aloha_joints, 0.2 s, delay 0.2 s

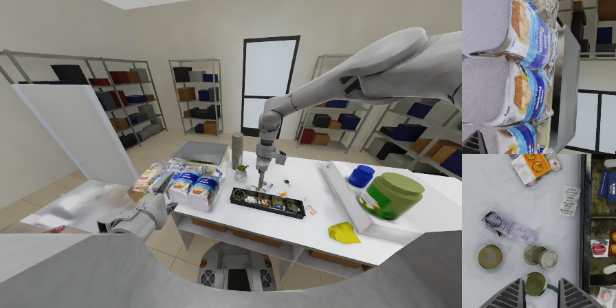R joints 26 -18 -135 -81 -106 48 -41, 274 -132 53, -6 2 -100, -96 27 7, 30. L joints 153 -18 -12 -163 -97 21 25, 121 251 187, 93 -1 -36, 36 1 93, 119. Base. Camera -227 25 568, 84 0 -54, 0 -100 -1
[2.673, -0.316, -0.212, -2.853, -1.700, 0.370, 0.440, 0.99, 0.452, -0.320, -2.353, -1.413, -1.853, 0.844, -0.717, 0.25, 0.000, 0.000, 0.000]

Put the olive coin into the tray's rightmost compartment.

[2.673, -0.316, -0.212, -2.853, -1.700, 0.370, 0.440, 0.99, 0.416, -0.282, -2.353, -1.347, -1.866, 0.835, -0.745, 0.27, 0.000, 0.000, 0.000]
